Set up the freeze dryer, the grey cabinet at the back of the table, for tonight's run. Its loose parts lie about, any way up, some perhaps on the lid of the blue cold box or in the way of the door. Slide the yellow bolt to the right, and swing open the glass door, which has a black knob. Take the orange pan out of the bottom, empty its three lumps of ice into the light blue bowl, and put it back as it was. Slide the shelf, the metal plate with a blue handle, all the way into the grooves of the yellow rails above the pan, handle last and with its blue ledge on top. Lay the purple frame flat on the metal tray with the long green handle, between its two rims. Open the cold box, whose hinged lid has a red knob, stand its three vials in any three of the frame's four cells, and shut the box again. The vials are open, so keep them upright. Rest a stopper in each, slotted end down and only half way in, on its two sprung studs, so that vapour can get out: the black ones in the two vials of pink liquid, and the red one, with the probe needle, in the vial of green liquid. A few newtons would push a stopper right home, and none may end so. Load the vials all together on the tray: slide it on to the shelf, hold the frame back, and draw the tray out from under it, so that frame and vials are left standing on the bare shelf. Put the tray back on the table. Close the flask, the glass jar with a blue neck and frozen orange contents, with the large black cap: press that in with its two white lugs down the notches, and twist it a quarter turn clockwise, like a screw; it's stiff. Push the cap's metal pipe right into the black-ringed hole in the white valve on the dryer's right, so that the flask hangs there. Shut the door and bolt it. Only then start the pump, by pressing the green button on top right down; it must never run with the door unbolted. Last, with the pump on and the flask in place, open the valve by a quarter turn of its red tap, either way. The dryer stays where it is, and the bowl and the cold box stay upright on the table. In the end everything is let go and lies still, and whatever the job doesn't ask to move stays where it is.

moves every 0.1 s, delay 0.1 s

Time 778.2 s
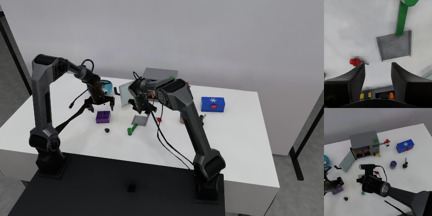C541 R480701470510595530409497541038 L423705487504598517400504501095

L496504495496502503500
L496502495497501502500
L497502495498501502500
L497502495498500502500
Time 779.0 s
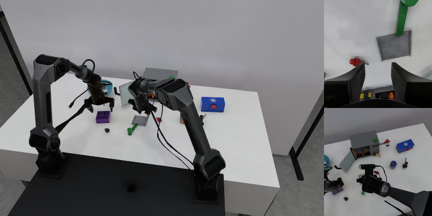C541 R480701470510595530409497541038 L423706487502599515400501503095

L499501498
hold
hold
hold
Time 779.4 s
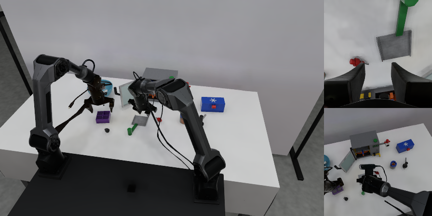C541 R480701470510595530409497541038 L422706486501599515400501503095

hold
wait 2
L500508501
L500515502
L501519503
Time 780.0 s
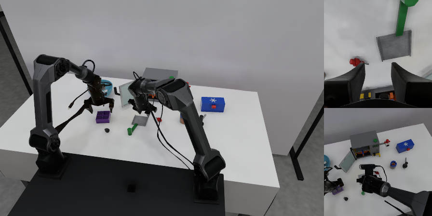C541 R480701470510595530409497541038 L422708485501599513400500503095

L502517505
L503513506
L503510506
L502509505
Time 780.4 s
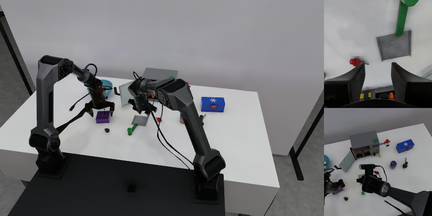C541 R480701470510595530409497541038 L422713486500599513400500503095

L502506505
L502506505
L502507505
L501507505
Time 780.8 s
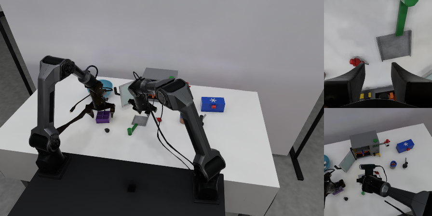C541 R480701470510595530409497541038 L422716486500599513400500503095

L501505505
L502502504
L502500504
L502500504
